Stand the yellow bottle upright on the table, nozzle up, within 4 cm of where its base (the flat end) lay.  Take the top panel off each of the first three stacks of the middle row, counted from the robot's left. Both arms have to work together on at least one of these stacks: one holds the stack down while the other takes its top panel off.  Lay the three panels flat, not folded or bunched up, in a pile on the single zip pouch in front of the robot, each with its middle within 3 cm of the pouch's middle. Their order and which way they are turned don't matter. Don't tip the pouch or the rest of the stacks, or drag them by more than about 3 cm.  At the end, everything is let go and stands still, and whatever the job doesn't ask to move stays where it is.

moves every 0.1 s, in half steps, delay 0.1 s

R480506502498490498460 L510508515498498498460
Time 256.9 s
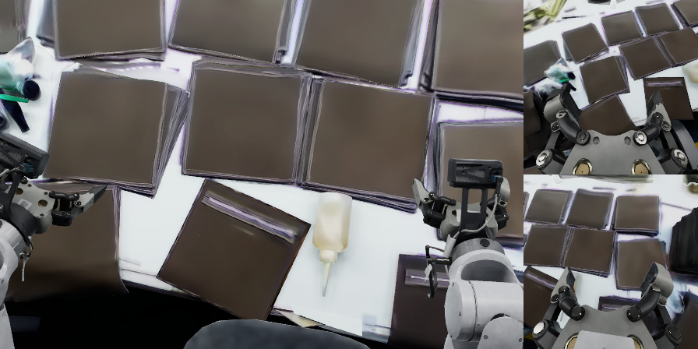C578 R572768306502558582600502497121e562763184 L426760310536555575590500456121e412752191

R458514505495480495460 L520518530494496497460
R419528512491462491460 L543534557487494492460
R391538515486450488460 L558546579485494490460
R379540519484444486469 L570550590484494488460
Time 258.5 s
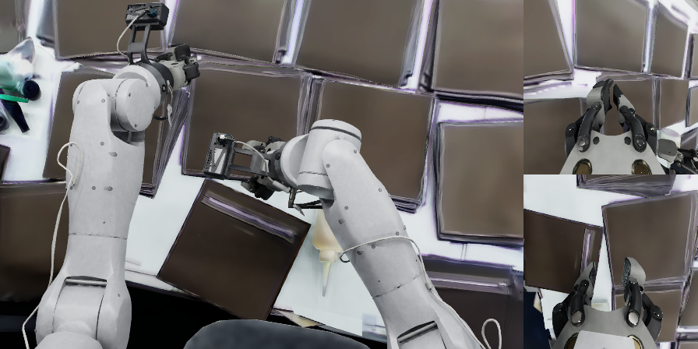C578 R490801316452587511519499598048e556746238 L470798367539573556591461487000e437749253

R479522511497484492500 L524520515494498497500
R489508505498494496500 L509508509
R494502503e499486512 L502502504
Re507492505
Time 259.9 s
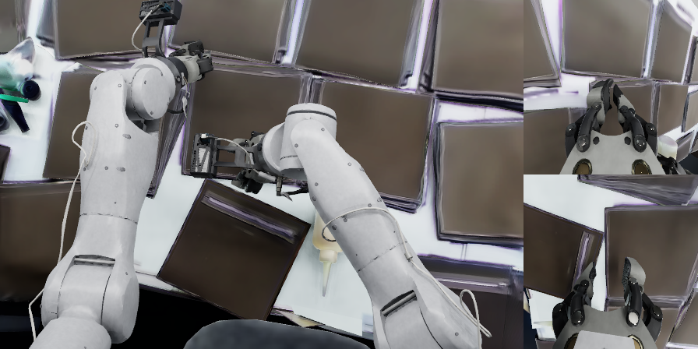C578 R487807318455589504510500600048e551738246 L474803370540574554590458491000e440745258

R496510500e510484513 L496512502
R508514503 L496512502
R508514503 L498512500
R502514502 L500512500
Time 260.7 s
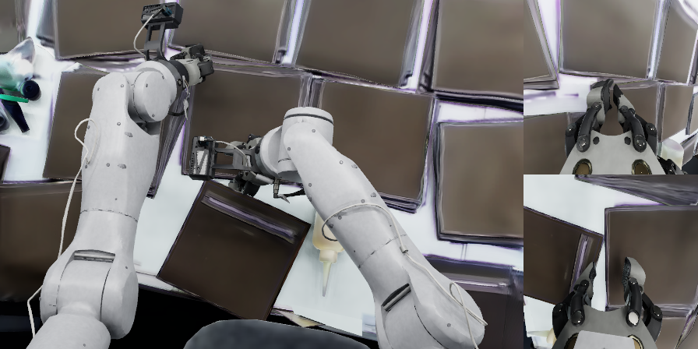C578 R485811318454589503509501600048e551735249 L474808370540574554590458491000e439744260

R504514503 L498512500
R498512500 L498512500
R498510498 L498512498
R498512498 L500512498
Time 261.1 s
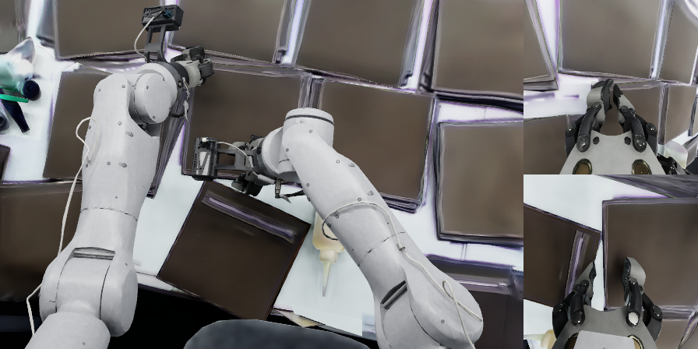C578 R486814318455589504509500600048e551733250 L474810370540574554590458491000e439743261

R498514500e497488508 L498512500
R498512498e497488508 L498512500
R500500500500500500500 L500500500
R500500500500500500500 L500500500
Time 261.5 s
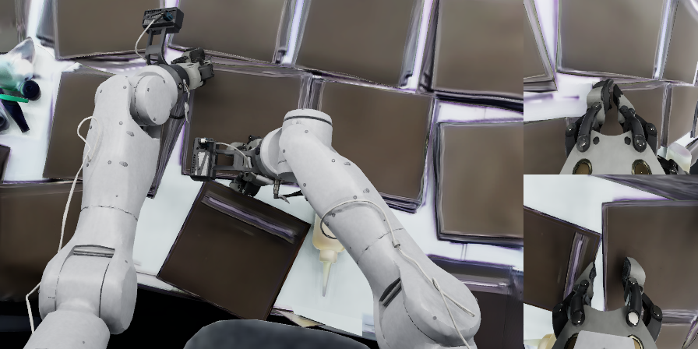C578 R485815319454589504509500600048e550732251 L474812370540574554590458491000e439742261

hold
L500504498
hold
hold
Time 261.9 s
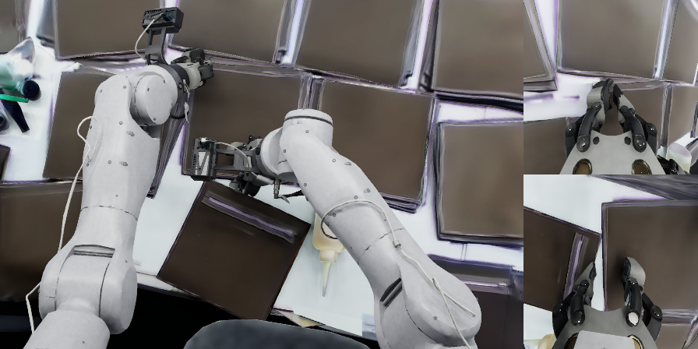C578 R485815319454589504509500600048e550732251 L474812370540574554590458491000e439742261

hold
hold
hold
hold
hold
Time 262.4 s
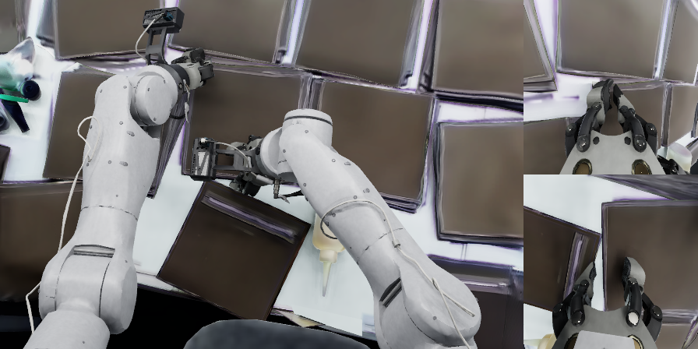C578 R485815319454589504509500600048e550732251 L474812370540574553590458490000e439742261

hold
R500500500500500500460
R500500500500500500460 L500504500
R500502498500500500463 L500506498
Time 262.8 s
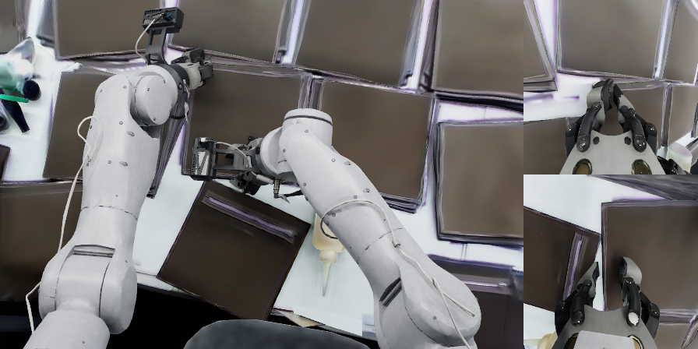C578 R485815319454589504509500600027e550732251 L474813370540574554590458490000e439742261

R500502498500500500483 L500508498
R500500498500500500492 L500506498
R500500500500500500492 L500506498
R500500500500500500492 L500506498
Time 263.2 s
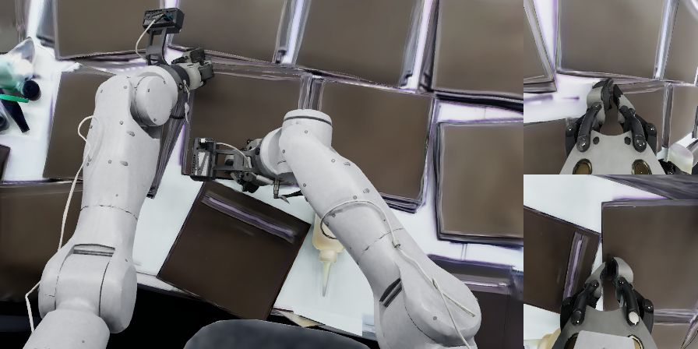C578 R485815319454589504509500600008e550732251 L474813371540574554590458490000e439742262

L500506496
R500502500 L500506496
L500506496
L500506496
L500506496
L500506496
L500504496
L500504498
L500504498
R499492494 L500502496
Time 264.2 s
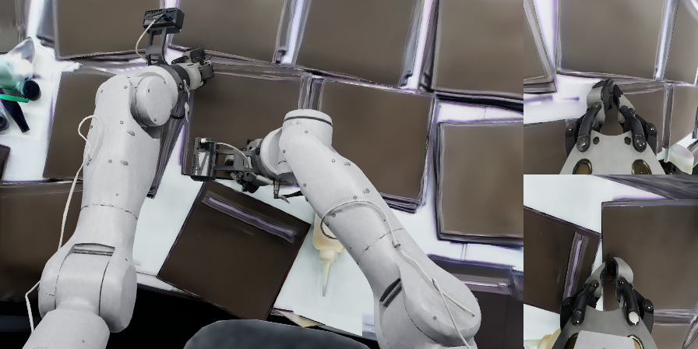C578 R485815319454589504509500600008e551732251 L474813371540574554590458490000e439742262

R499484490
R497466476 L500500498
R500454464
R498448438
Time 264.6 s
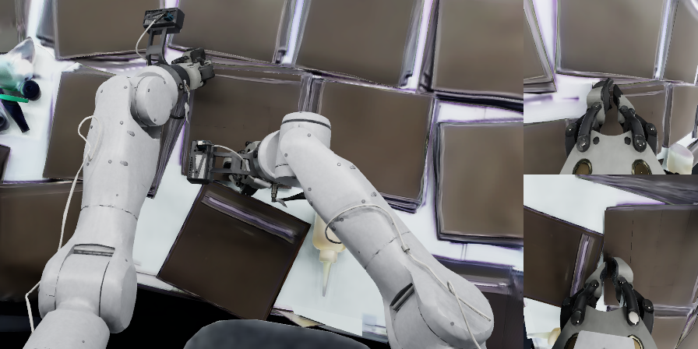C578 R485809314455589504509500600008e558734248 L474813370540574554590458490000e439742262

R495442424e575514475
R490462406500500502492e568520465
R491488398500500500492
R486516391500508500492 L500496500
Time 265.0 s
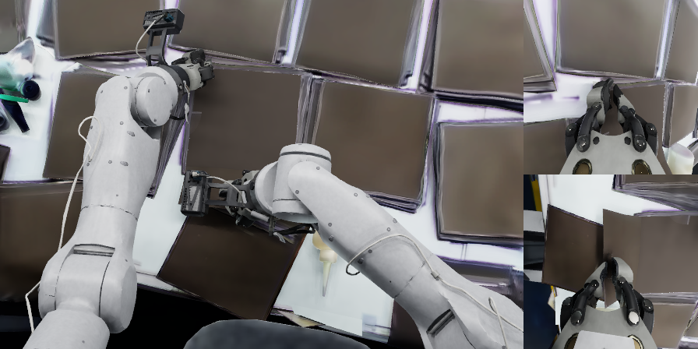C578 R483802300455589505510500599008e569738243 L474813370540574554590458490000e439742262

R485528393500514500492
R483536391498516502492
R479536394498516502492 L500498502
R478534404498514502492e502542437
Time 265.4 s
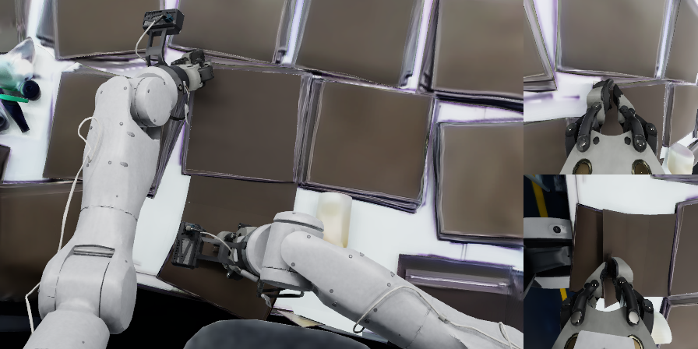C578 R480808279456589510521500598008e575746232 L474813370540575553590459490000e439742261

R477530412498512500492e497538442 L502500502
R482518440498508500492
R487510459
R497502488
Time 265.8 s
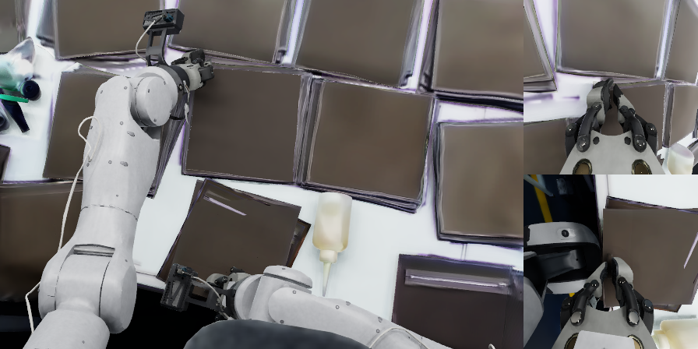C578 R477813264457590512528501596008e575752223 L474813370540574554590459490000e439742262

R498500496
R499498504
R499496504
R499496504
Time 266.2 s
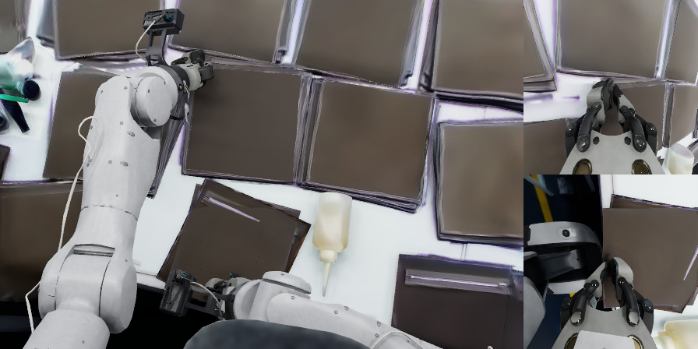C578 R476813263457589512528501596008e575752222 L474813370540574554590459490000e439742262

R499496504
R499498504
hold
hold
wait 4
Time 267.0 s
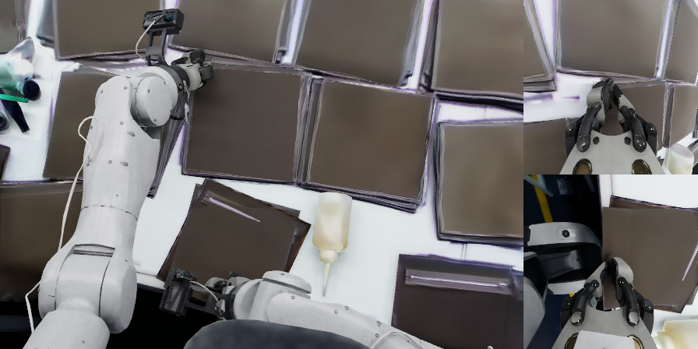C578 R476813263457589512528501596008e575752222 L474813370540574554590459490000e439742261

R500498500500500502540 L500478500499502504540
R500498500500500500540 L498458498497504510540
R502490498500500500532 L488446487496504519539
R502480498500500500512 L480448472495504521519
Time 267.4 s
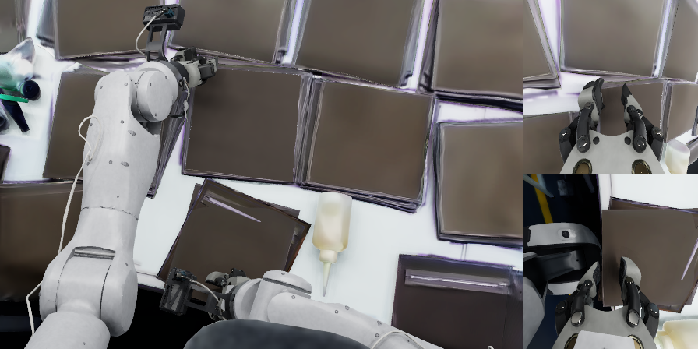C578 R476813264457589512528501596040e575752222 L473809369536578551592463490035e439743260

R523462525500516500500 L474468457495506521507
R547450553500532500500 L466486450494506519500
R568444578502546500500 L459500443494504519500
R577444587500552500500 L457500443494502519500
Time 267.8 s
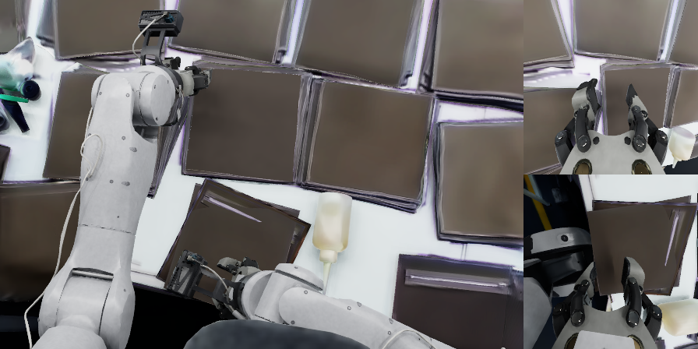C578 R482805270459589519543501590046e577751222 L467804360527585546596476489048e437748253

R584460594500554500500 L461500442494504517500
R589474600502554502500 L461498442496504517500
R593492599500554500500 L459498443496504519500
R595498599500554498500 L461498442494504519500
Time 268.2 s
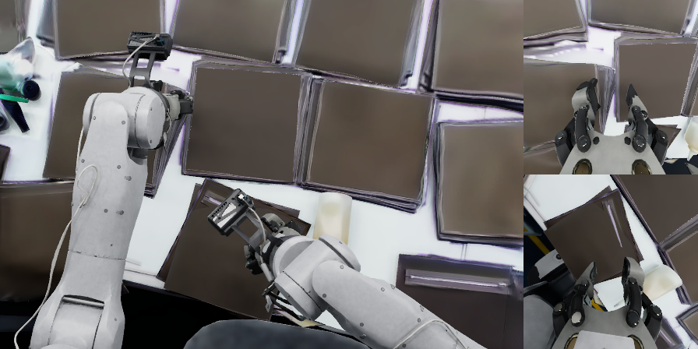C578 R499798289469589533574501568046e581750222 L459804349517590541598487487048e433753245

R593500599500554500500 L461502444494504519500
R589498600500552500500 L463506448494504519500
R589498602500552500500e490484533 L475520465496502513500
R587498602500552500500 L488530481
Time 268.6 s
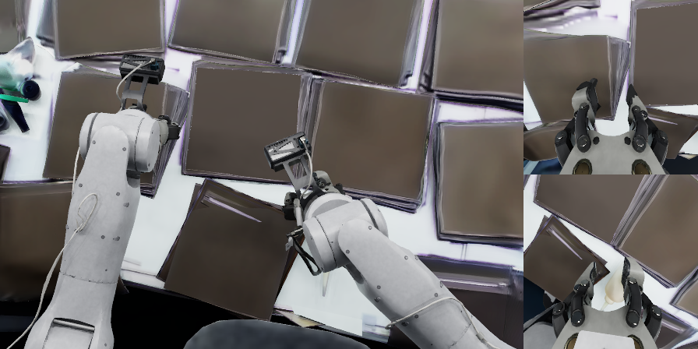C578 R517798309484589542594501535046e580748225 L452805338506593537599499485048e429756239

R587498600500552500500 L495528493e485502492
R585496598500552500500 L495522495e486500498
R569496582502542500500 L498508500
R555496568502534500500
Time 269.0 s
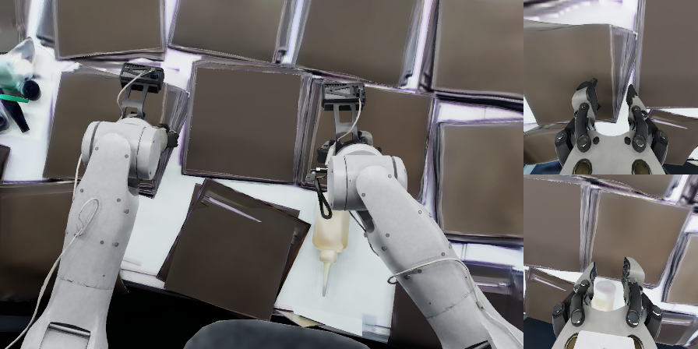C578 R535798328500589545600500499046e576745233 L451810336505593537599501485048e427756237

R536498544500524500500
R524498529500514500500
R508498513
R502500504
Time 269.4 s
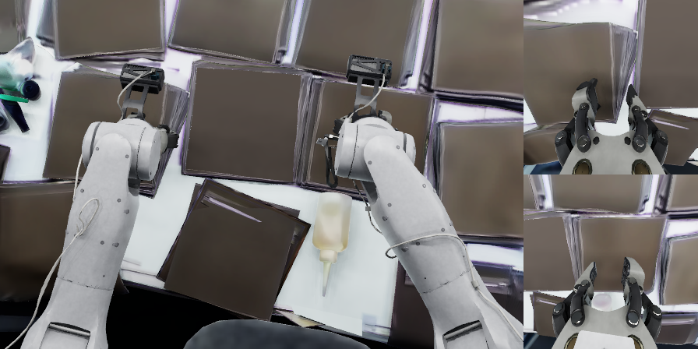C578 R542798337507589545599500484046e572742238 L451810336505593536599501485048e427756237

hold
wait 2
L498504500
L498508500
L498514498
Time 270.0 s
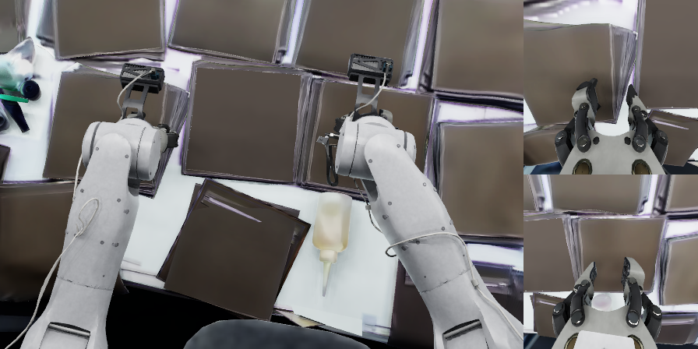C578 R542798337507589545599500484046e572742238 L451810337505593537599500485048e427756237

L498512498
L500512496
L500514498
L500516498
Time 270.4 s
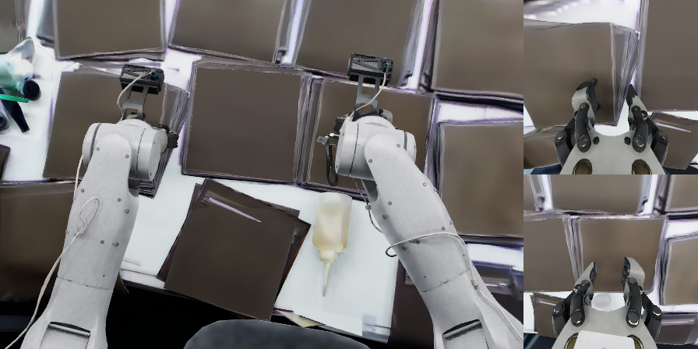C578 R542798337507589545599500484046e572742238 L451812337505593537599501485048e427756237

L500516496
L501516496
L501518496
L501512496
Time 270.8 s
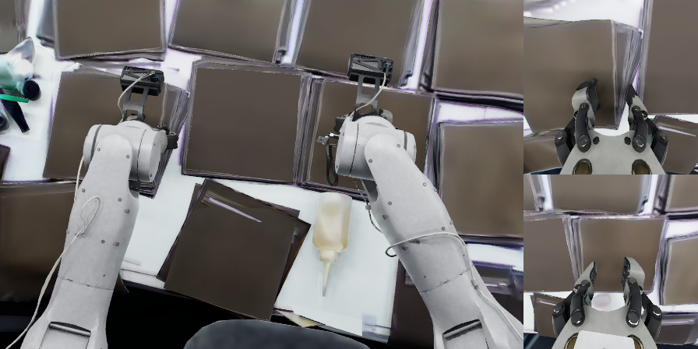C578 R542798337507589545599500484046e572742238 L450815337505593537599501485048e427756237

L501512496
L500500500500500500500
L500500500
hold
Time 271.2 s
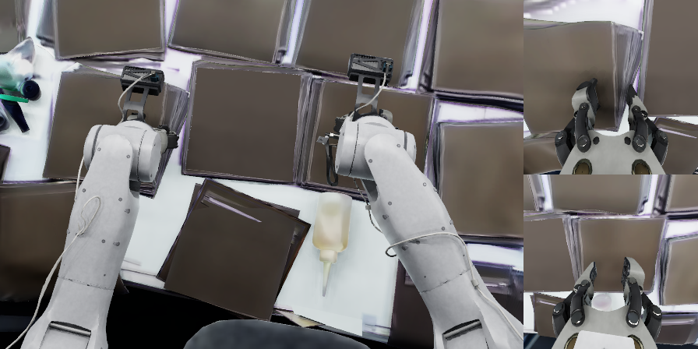C578 R542798337507589545599500484046e572742238 L451815338505592538599501485048e427756237

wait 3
L500502498500500500460
L500502498500500500460
L502502498500500500465
L502502498500500500484
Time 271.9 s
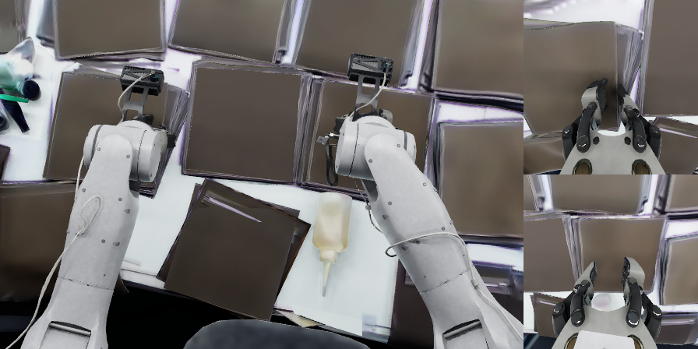C578 R542798337507589545599500484046e572742238 L451815337505592538599501485009e427756237

L500500500500500500493
L500500500500500500493
L500500500500500500493
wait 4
L506492499
L510486499
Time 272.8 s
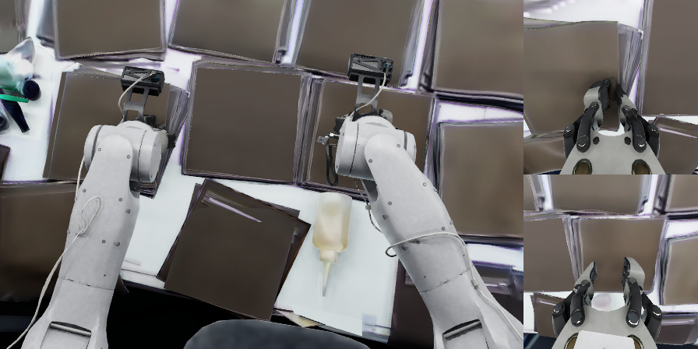C578 R542798337507589545599500484046e572742238 L451815337505593538599501485009e428756237

L526466497
L538450495498500500493
L565440486500512498493
L580438480502524500493
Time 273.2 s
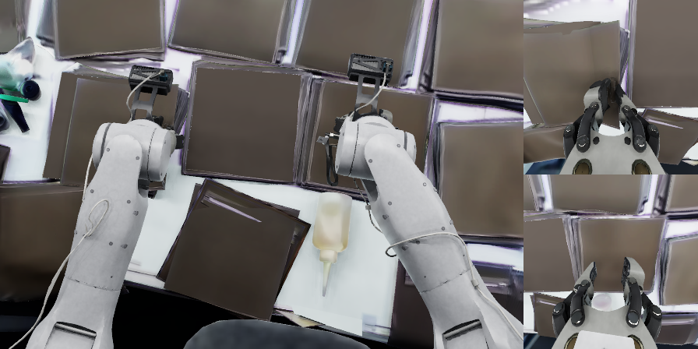C578 R542798337507589545599500484046e572742238 L456809335505593536599501484009e429756237

L586462463502538500493
L581484452502548500493
L565498440500552500493
L552500435500550500493
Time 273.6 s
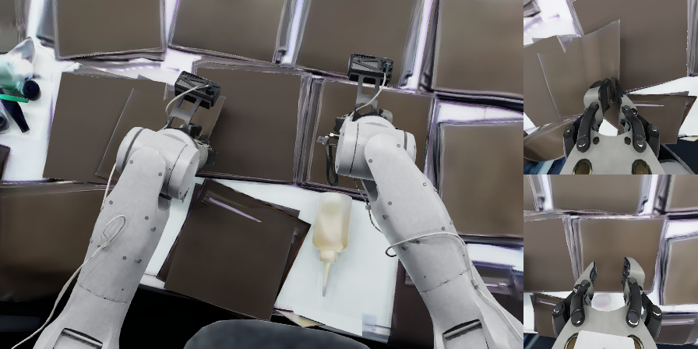C578 R542798337507589545599500484046e572742238 L474802325517593533588500453009e429757235

L540500433500550500493e454500486
L536500429500552500493e444496489
L522500431500552502493
L521498429500550500493
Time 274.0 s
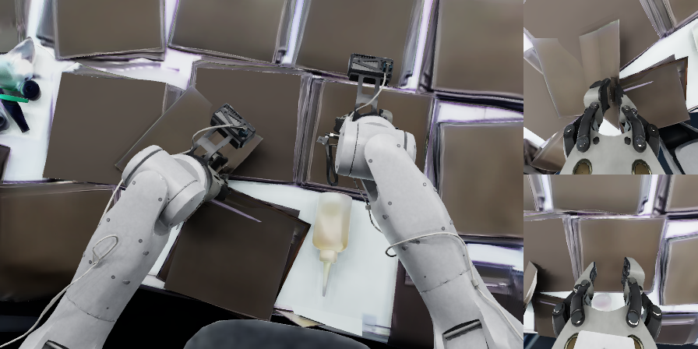C578 R542798337507589545599500484046e572742238 L482802311528593524565500424009e420757232

L513498428500550500493
L511500426500550500493e434482502
L505504425502550500493e425476509
L499508426502552502493
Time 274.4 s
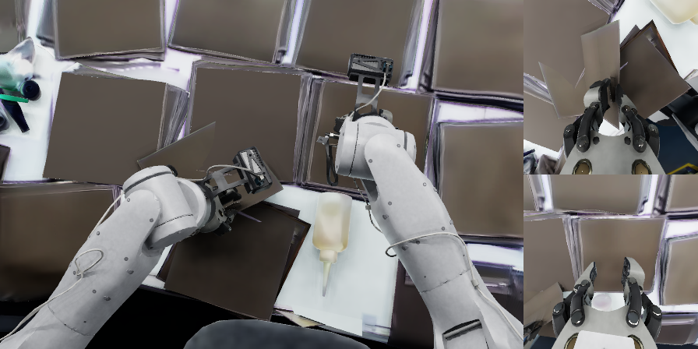C578 R542798337507589545599500484046e571742238 L485802298535593514538500407009e412755230

R484510502 L496516422500552502493
R468520502 L496524420500552500493e445472509
R444534501 L489530413500550500493e437466512
R430546501 L483532411500552502493
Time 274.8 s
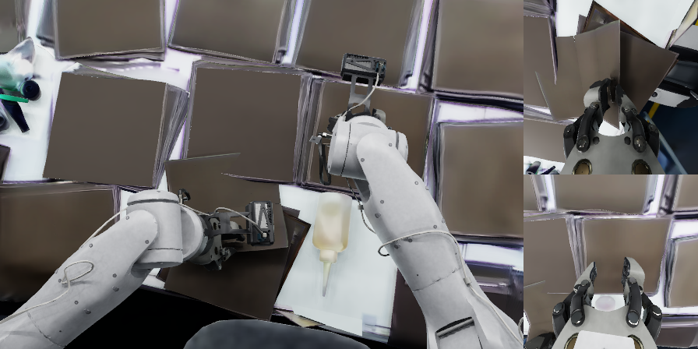C578 R538800338507589545599500484046e568743239 L484806281538592501501500400009e401750231

R430544501e432512504 L483530415500546502493
R441536499e438508502 L482530418500540502493
R457524497 L484522439500522500493e463470513
R473516497 L489514461498506500493e466470520
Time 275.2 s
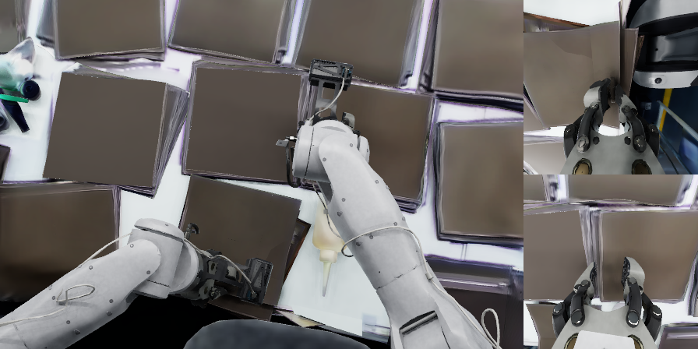C578 R527807338507589545599500484046e557744240 L481812265537593490472501404009e393746230

R490506499 L489506489
hold
hold
hold
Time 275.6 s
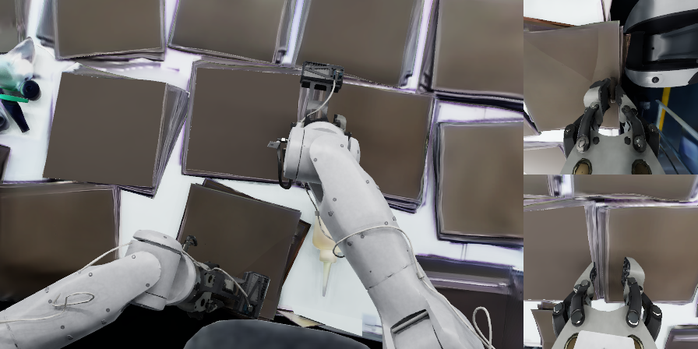C578 R524809338507589545599500484046e555744240 L480813262536593489470500405009e389743232

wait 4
R502506502 L500500500500500500540
R502510502500502500500 L500500500500500500540
R502514502 L500500500500500500532
R498508500 L500500500500500500512e491484523
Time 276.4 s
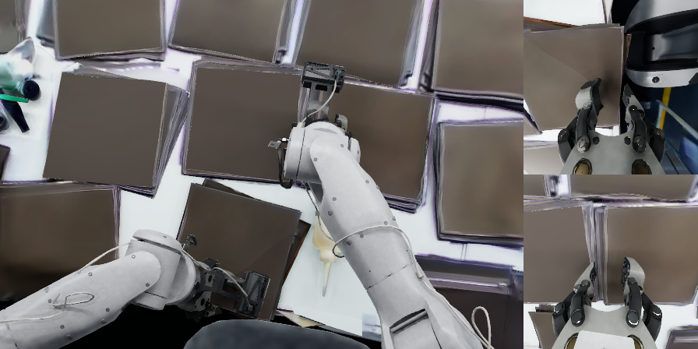C578 R525810338508589545599500483046e554744240 L480813262536593489470500405046e389742233

R498510500 Le489480528
R498510502
R500514500498502502500
R500508500
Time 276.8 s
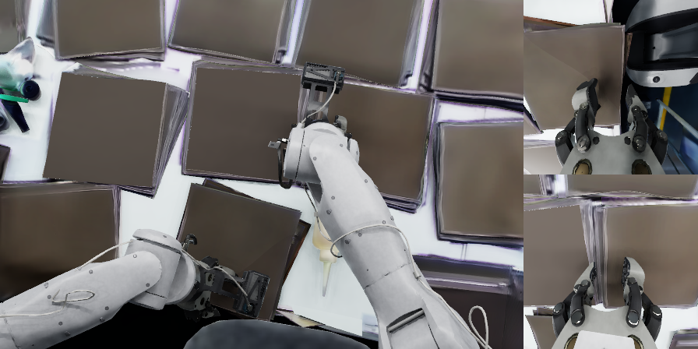C578 R525812339508589545599500483046e553744240 L480813262536593489470500405048e388740236

R498508500 Le493484521
R498510500 Le491482523
R498514500
R498510500e487504496
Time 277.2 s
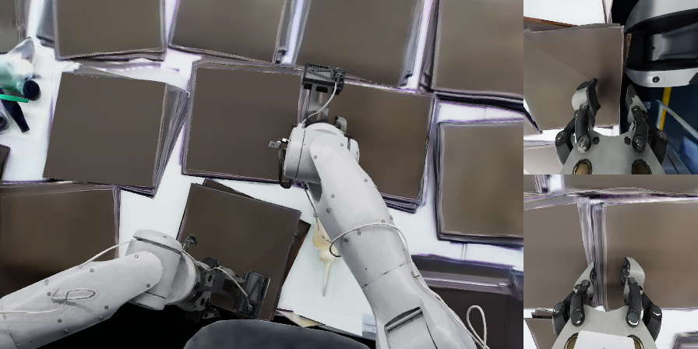C578 R525814339508589545598500482046e552744240 L480813262536593489470500405048e387739237

R500500500
R500500500500500500500
hold
hold
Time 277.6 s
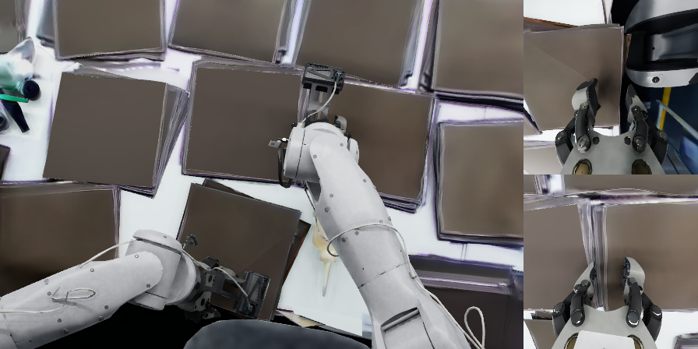C578 R525814339508589545598500483046e551745240 L480813262536593489470500405048e387739238

hold
hold
R500502500500500500460 L498482502500494500500
R500500500500500500460 L496462502500488500500
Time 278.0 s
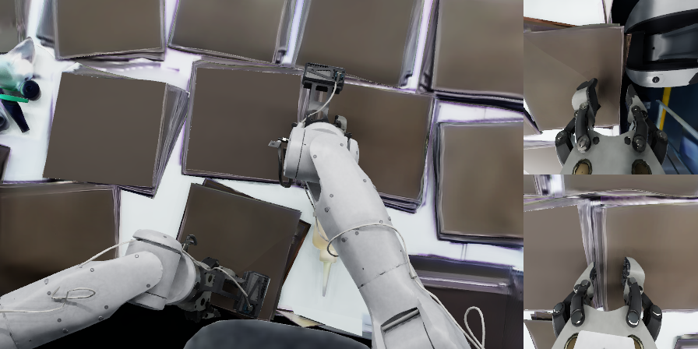C578 R525814339508589545598500483041e551745240 L480813262536593489471500404048e386738238

R498502498500500500465 L477432509502476498500
R498502498500500500484 L456414516501464496500
R500500498500500500492 L425426527502462498500
R500500500500500500492 L408444536502464498500
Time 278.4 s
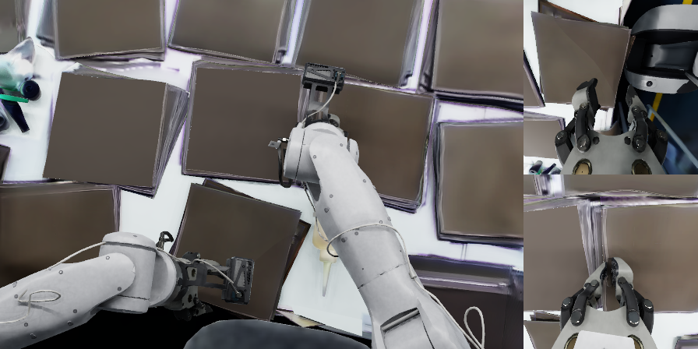C578 R525814339508589545598500483008e551745240 L474799265540592497491500400048e378729235

R500500500500500500492 L396456539502462500500
L394456539502464500500
L403462532500468500500
L411468529500472502500
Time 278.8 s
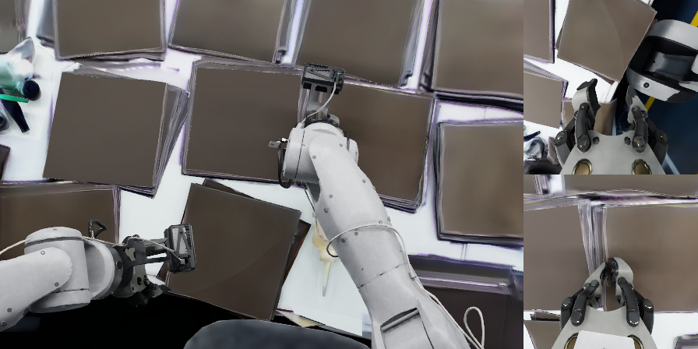C578 R525814339508589545598500483008e551745240 L456789273542590508518501402048e365705232

L438480518500482502500
L459488511500490504500
L482494502
L494500499
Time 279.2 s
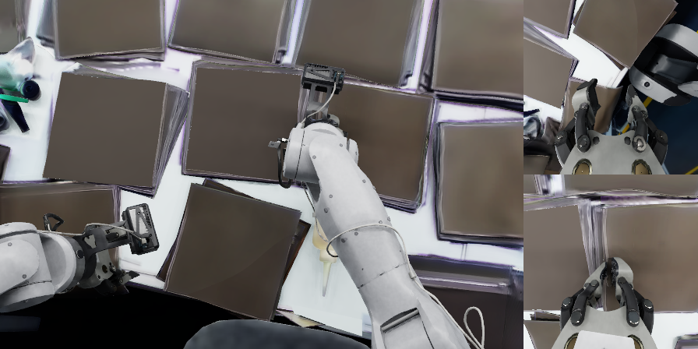C578 R525814339508589545598500483008e551745240 L445785277540591514530501405048e363685233

L500502496
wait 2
R494492501
R488484501
R472464505
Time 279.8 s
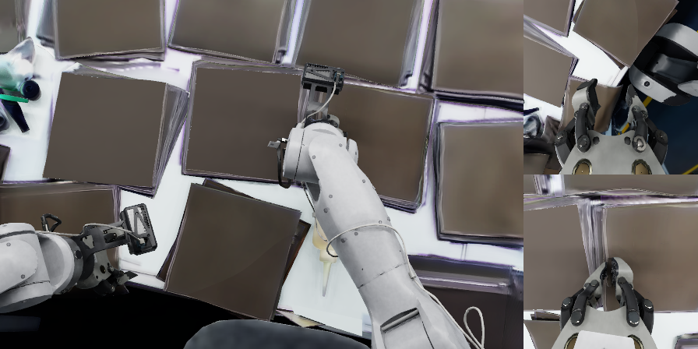C578 R524813339508589544598500482008e550744241 L444785277539591514530501405048e363684233

R457446511
R426438519
R406438522
R384460522
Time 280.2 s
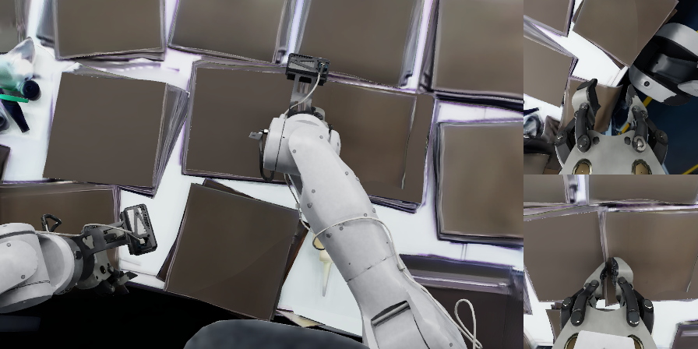C578 R515805341508589544598500482008e546740243 L444785277539591514530501405048e363684233

R376480523
R371494500498484502492
R371492480498470500492
R400494458500458500492
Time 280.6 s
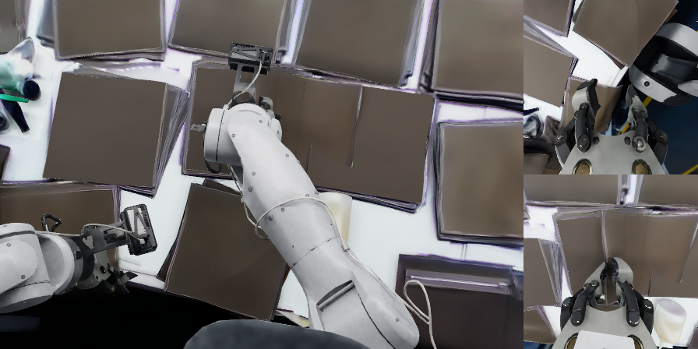C578 R493802343505589545599500489008e530730248 L444785277539591514530501405048e363684233

R422496441500448500492
R453504431500446500492
R469506427500448498492
R479502426502448500492
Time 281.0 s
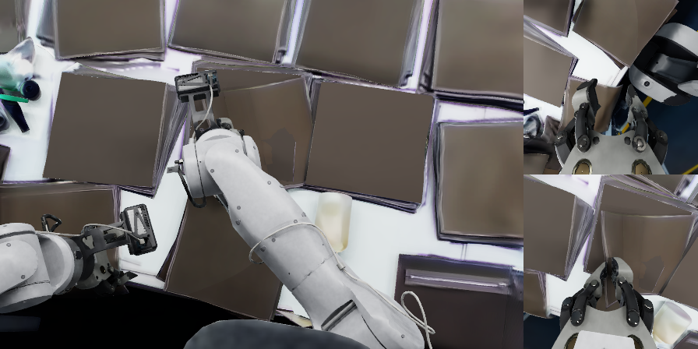C578 R477801329487590542596500529008e536739243 L444785277539591514530501405048e363684233

R484502423502446500492
R498504422500448500492e578530480
R504502421500448500492e576522482
R515502424502448498492
